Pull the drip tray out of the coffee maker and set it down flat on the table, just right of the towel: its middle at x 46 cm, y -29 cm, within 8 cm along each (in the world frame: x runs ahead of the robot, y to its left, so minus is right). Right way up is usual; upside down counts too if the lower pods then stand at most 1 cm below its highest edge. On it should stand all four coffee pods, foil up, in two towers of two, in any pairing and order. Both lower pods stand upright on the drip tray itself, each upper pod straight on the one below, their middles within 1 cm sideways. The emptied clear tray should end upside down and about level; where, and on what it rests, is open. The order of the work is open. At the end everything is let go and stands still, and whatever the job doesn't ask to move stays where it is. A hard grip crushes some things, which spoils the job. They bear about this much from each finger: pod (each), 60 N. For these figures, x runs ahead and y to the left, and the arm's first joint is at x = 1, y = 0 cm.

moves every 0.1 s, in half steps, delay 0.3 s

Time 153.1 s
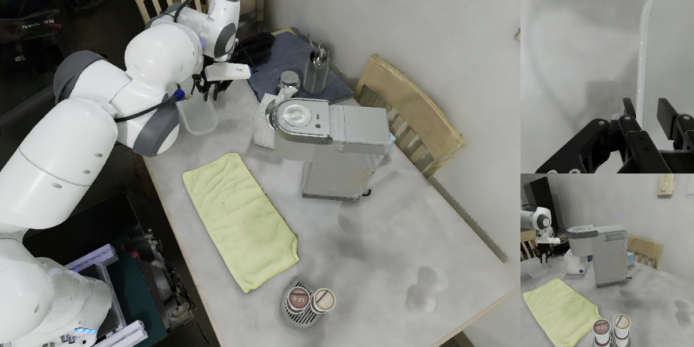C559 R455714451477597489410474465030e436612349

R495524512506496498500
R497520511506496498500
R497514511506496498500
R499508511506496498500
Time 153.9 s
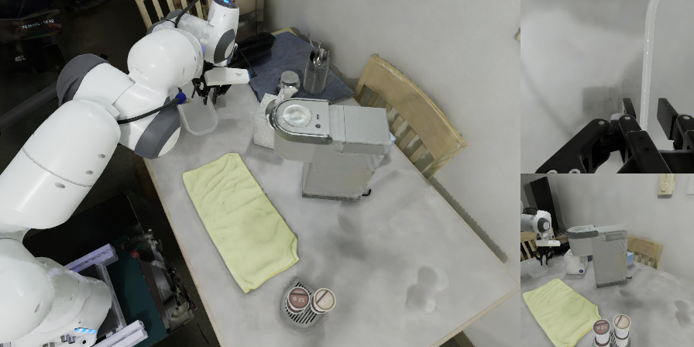C559 R454718451476597489410474465030e436614350

R499504502
R498504499
R499502496
R499500496
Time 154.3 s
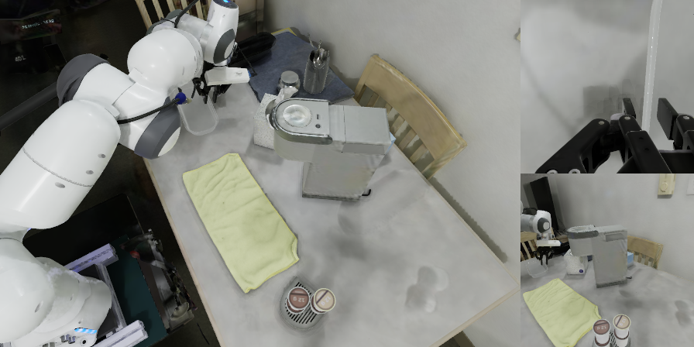C559 R454718452477597491410475464030e436614350

R501498496
R501496498
R501496498
R499496498
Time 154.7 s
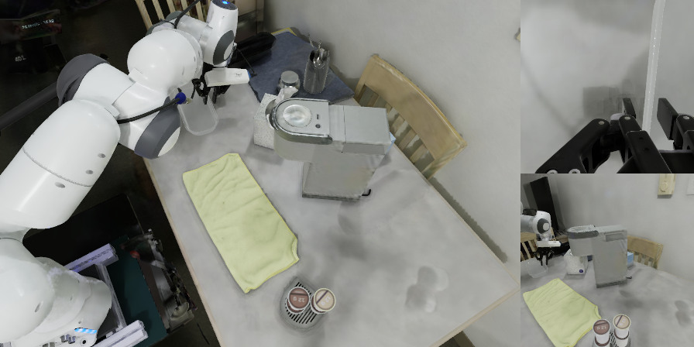C559 R454719452477597491410476463030e436614350

R499496498
R499496498
R499496498498500501471
R499496498498500501471
R499496498498500501473
R499496498498500501483
R499496496498500501492
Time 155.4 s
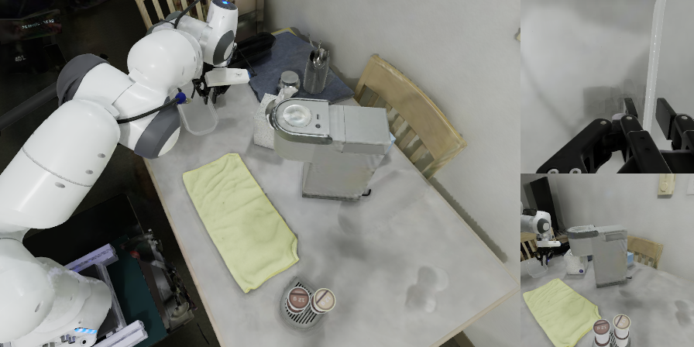C559 R454719452477597491410476463022e436614350

R499498496498500501493
R498480494498500501493
R500464494498500501493
R507454475498506494493
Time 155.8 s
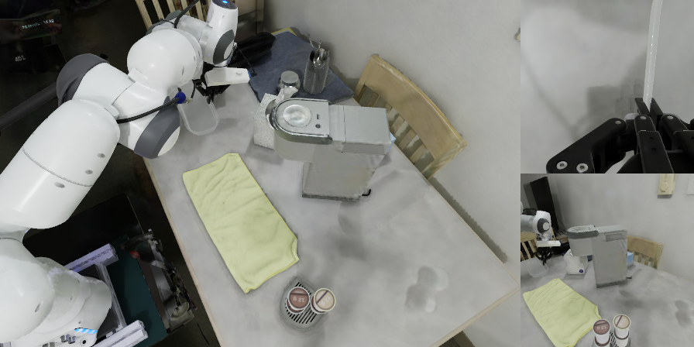C559 R454718452477597491410476463007e436613350

R511452455499510490493
R518458428500516485493
R522464409500520481493
R525468396500520479493
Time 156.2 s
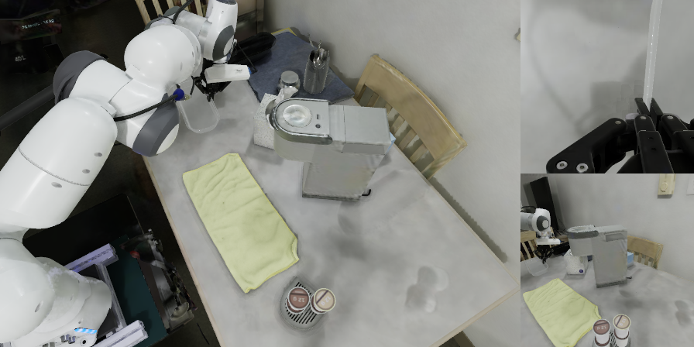C559 R455714452479597490410477463007e436610349

R522470389499520477493
R520470387501520475493
R517468392501520475493
R514466395503520474493
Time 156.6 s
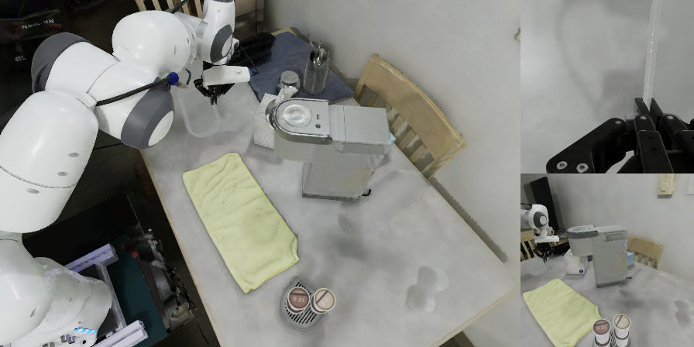C559 R460709442486599491406484470007e437596342

R513466398503520474493
R514466402503520474493
R512466404504520474493
R513466406504520474493
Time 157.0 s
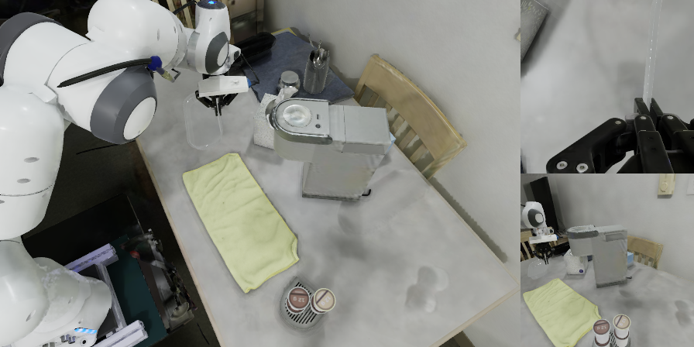C559 R465706426497599490402495480007e434581334

R512466410504520474493
R513466412506520471493
R512466415505520469493
R510466417505522467493
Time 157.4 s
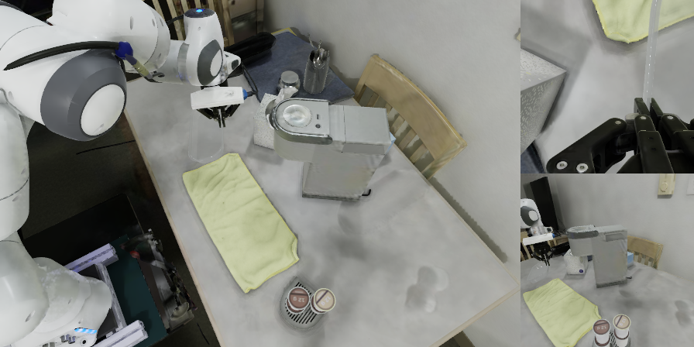C559 R470702409509599489401508492007e428570326

R507466420504522465493
R506468425505524463493
R507468427507526460493
R504472432506528456493
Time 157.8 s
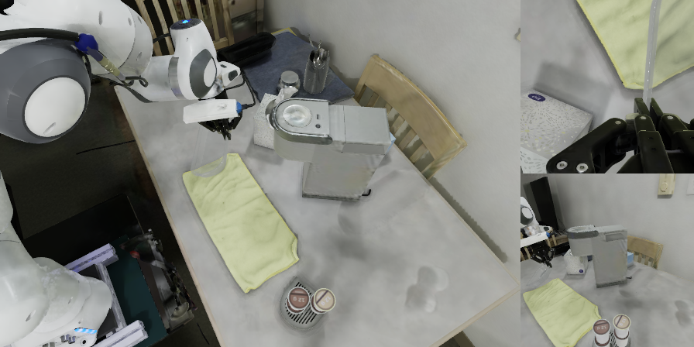C559 R475698396521597486402521502007e423563320

R504474438506530456493
R504476444505530455493
R504476446505532455493
R507474448499530454493
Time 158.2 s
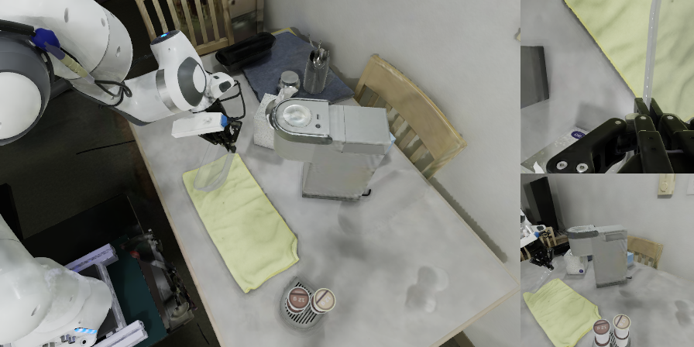C559 R479695382538591481410541516007e417558315

R509472449495528456493
R510472451485524457493
R513472452479522458493
R512474457474522458493
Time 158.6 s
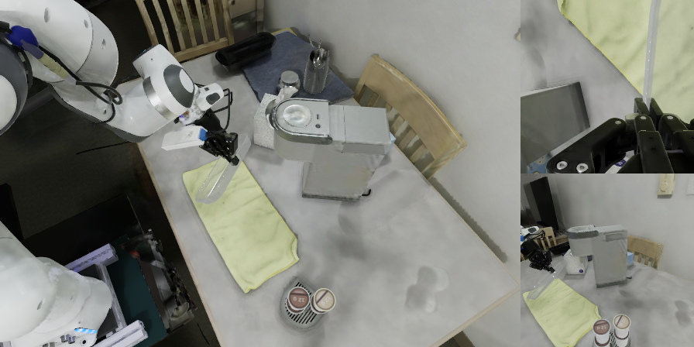C559 R482692370552580472425559530007e413556313

R513482460473520458493
R517490468471520461493
R519496473469520461493
R523500478469520461493
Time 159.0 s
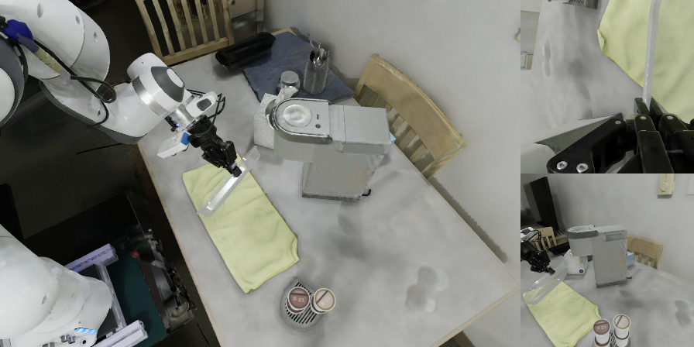C559 R484687358562564454444577531007e412556315

R524506482469520461493
R523512485469520459493
R523516485469520459493
R521520485469520459493
